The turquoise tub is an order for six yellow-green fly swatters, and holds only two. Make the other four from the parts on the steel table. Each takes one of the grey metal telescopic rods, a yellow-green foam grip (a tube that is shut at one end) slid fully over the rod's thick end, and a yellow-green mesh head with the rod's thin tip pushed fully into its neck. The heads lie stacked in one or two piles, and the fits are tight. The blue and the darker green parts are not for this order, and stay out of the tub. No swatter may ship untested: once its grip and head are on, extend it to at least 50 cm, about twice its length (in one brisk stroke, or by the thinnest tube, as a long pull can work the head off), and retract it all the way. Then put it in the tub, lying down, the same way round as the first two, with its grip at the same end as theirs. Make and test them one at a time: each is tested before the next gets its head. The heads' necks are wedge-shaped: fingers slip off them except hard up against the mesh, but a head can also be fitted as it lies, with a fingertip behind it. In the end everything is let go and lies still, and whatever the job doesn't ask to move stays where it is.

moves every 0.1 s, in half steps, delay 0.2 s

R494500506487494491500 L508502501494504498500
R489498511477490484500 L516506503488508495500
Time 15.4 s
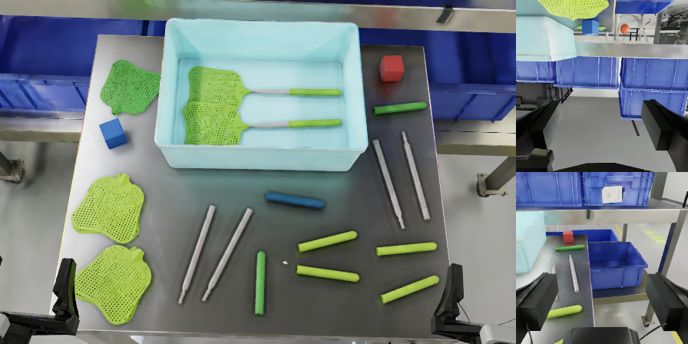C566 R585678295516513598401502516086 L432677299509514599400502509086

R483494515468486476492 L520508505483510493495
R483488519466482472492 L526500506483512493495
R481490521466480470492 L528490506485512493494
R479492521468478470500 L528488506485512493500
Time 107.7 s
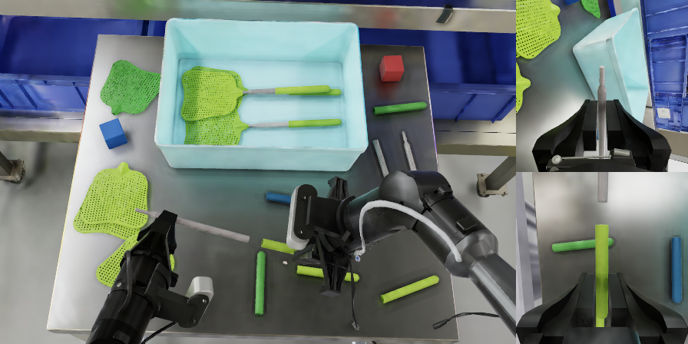C566 R521691304455589500486493401012 L475679313520543588530412536008

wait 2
R494498502500502502500
R488496503500504504500
R484496505500504504500
R484498505
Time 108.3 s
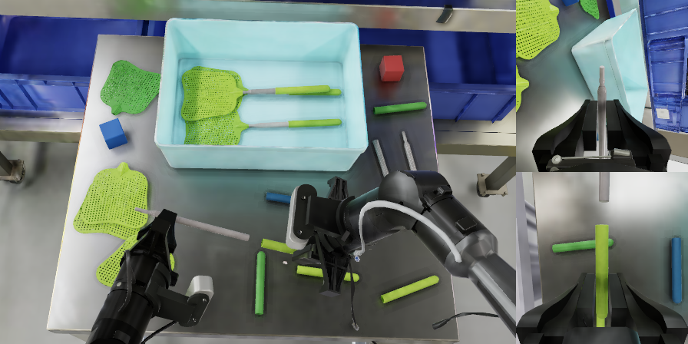C566 R520690304454589500485493401012 L475678313520542588530412536008

R484498505498502502500
R484500503
R488502503
R494506500
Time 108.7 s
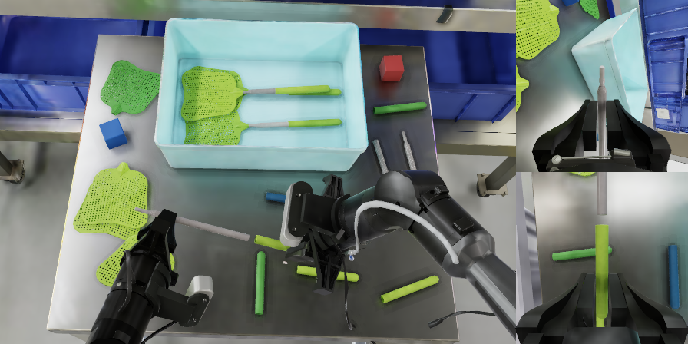C566 R518689305452588501484493401012 L475678313520542588530412536008

R498506502
R500508500
R500508500
R500508500
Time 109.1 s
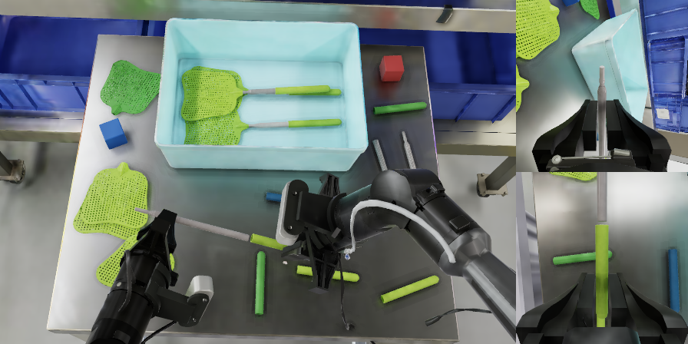C566 R516689305452588501484493402012 L475678313520543588530412536008

R500506500
hold
hold
hold
hold
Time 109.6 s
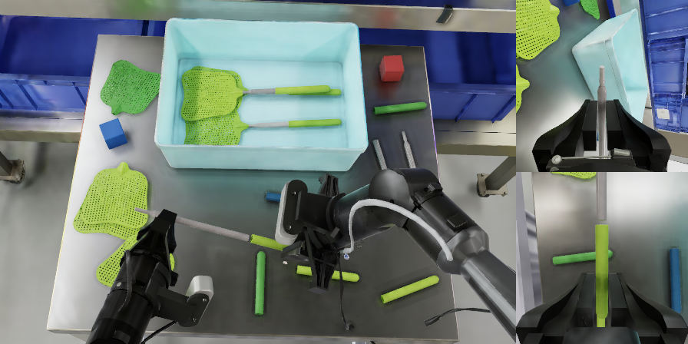C566 R516689305452588501484492402012 L475679313520543588530412536008

R498500500
R494500500
R494500500
R496500502
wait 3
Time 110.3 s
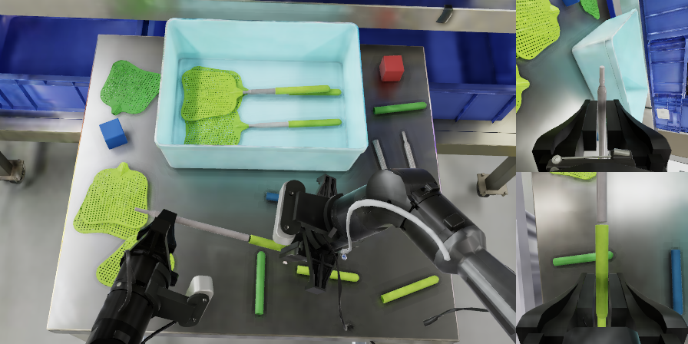C566 R516690305453588500484492402012 L475679313520543588530412536008

hold
R496496502
R492496503
R490496503
R488496501
R492496501
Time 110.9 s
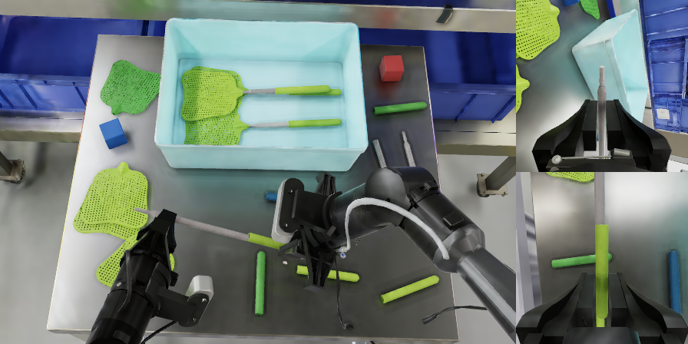C566 R515689305452588501484492402012 L475678313519543588530412536008

hold
hold
hold
hold
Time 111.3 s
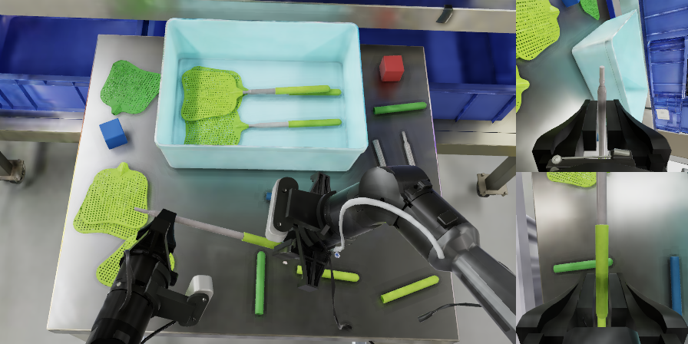C566 R513689305452588500483491402012 L475678313519542588530412536008

R496494504502500502500 L510504497498502498493
R488490505502502504500 L518506493496506498493
R482486507502502506500 L525508490496508496493
R477484510503502508500 L531512488494510496493
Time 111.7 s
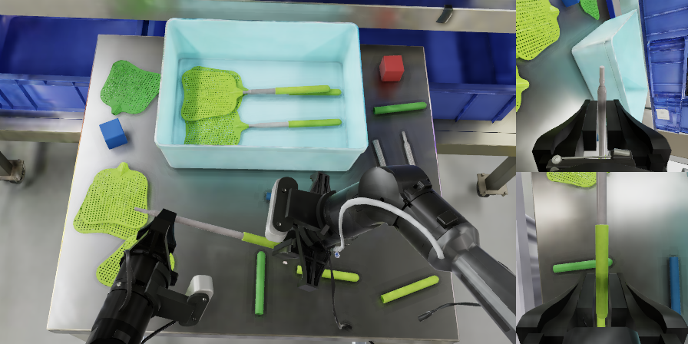C566 R513689305452588501484492402012 L475678313519542588530412536008

R473480512505504510500 L539514483494514496492
R471476514505504512500 L543514479494516498493
R469472516505506512500 L547514477494518498493
R465468520507506514500 L550514475492520499493
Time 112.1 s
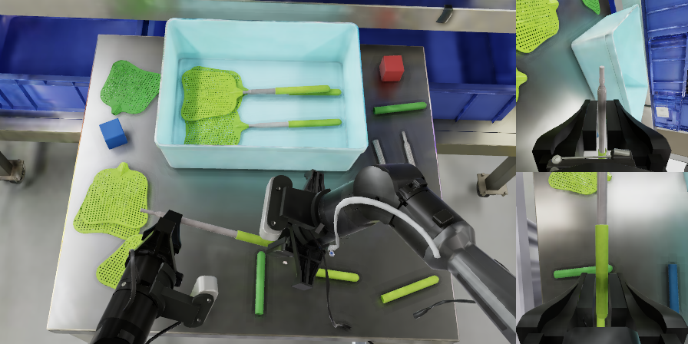C566 R511688306451587501485492402012 L477679313521543588529412537008

R463464523507506516500 L556516470492522497493
R460458525509508517500 L564516466490526497492
R454454527509508519500 L572518461490530495493
R448448528512508523500 L579518457488532495493
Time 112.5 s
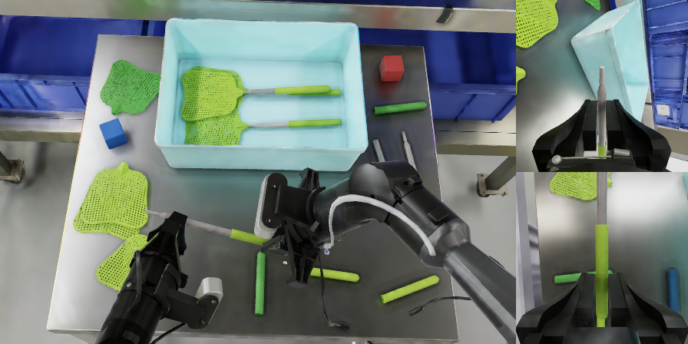C566 R509687306450587501485492402012 L479679312522544587529412537008

R442442530514510525500 L589520452485536493493
R438436530514510527500 L597520445485540493492
R430434531514510527500 L602522443485540491492
R426434531514510527500 L608524443485540491492
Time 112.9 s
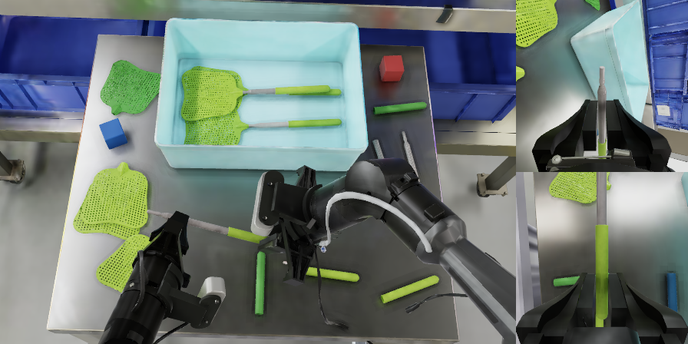C566 R508687307450586500485492402012 L479679312521544587530412537008

R432436531514510525500 L602522443485540493492
R430432529514510525500 L608520441485540493493
R430430529514512527500 L608518441487540493493
R428430527514512527500 L612520440487540493493
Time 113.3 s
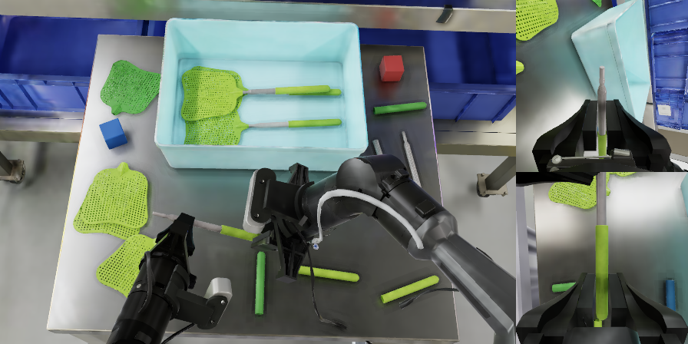C566 R505687308450586500485492401012 L481680312521544587529412537008

R430430527512512529500 L610520438485542491493
R424426525512512529500 L614520438485542491493
R426426527514512529500 L610518438485542491492
R430426527514512529500 L608518439485542491492
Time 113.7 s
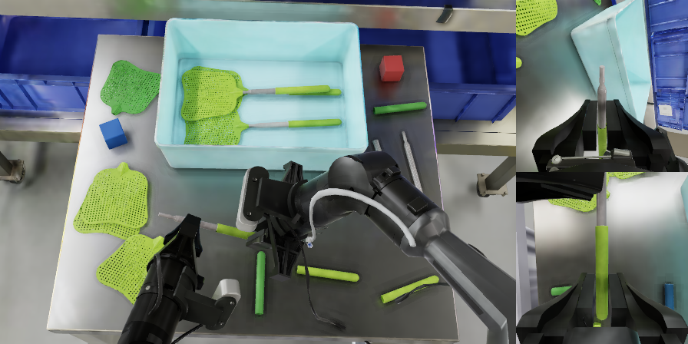C566 R504687308451587500486492401012 L483681312520544588530412537008

R436428526514512529500 L600516441485540491492
R438428526514512529500 L598514439485542491492
R437428524514512531500 L598514439485542491492
R437428524514512531500 L598514439485542491492
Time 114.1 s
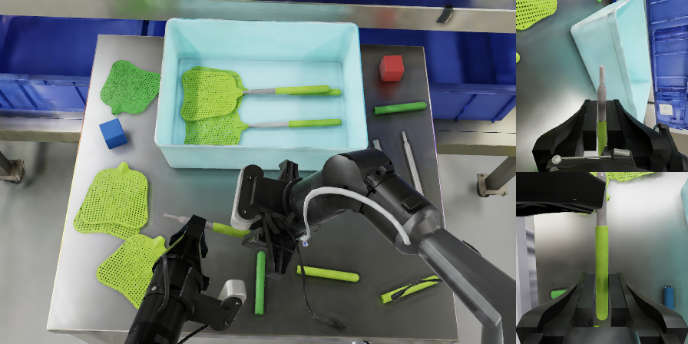C566 R502686308451587500486492401012 L485682312520544588529412537008

R437428524514512531500 L598514439485542491492
R437428524514512531500 L598514439485542491492
R437428524514512531500 L598514439485542491492
R437428524514512531500 L598514439485542491492
R435428524514512531500 L598514439485542491492
R437428524514512531500 L598514439485542491492
R437428524514512531500 L598514439485542491492
R437428524514512531500 L598514439485542491492
R453448517511508521490 L583512448487536493492
R471468510507504514490 L569510457490530495492
R486486503502502506490 L546508471494520496492
R502504498500498498490 L523504484496510498492
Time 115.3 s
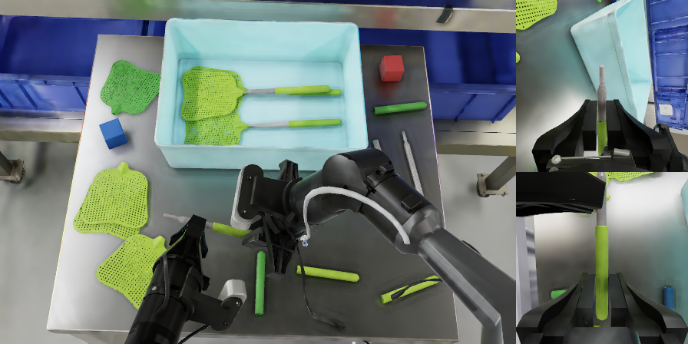C566 R503687308451587500486492401012 L485682312520544588529412537008

L510502493498504500492
R496498500 L498500502500500502492
R496496500 L500498502502500502526
R496494500 L502498500502502502526
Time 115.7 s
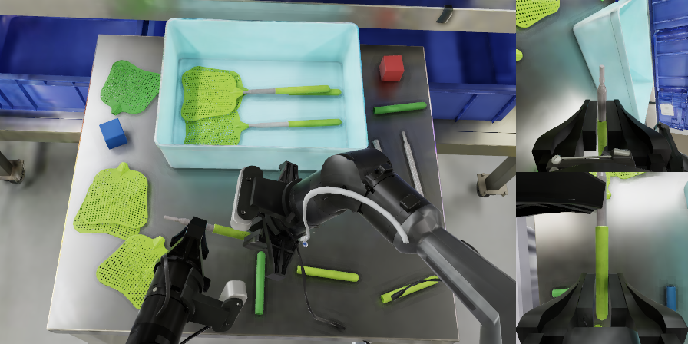C566 R503687308452588499486491401012 L485682312520545587529412539008

R498494502 L502496500502502500520
R498494502 L500496500
R500496502 L500496500
R500496502
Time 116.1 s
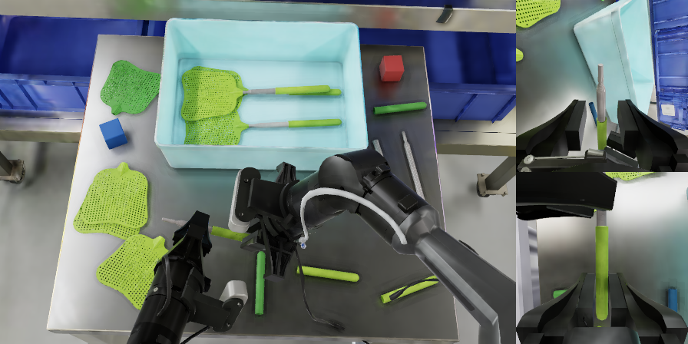C566 R502687308452588499487491401012 L485683312519545587529413539033

hold
R524506500502498498490 L479488483498498498500
R548516499504496498490 L460476469494494496500
R557524506509484489490 L454486475485484491500
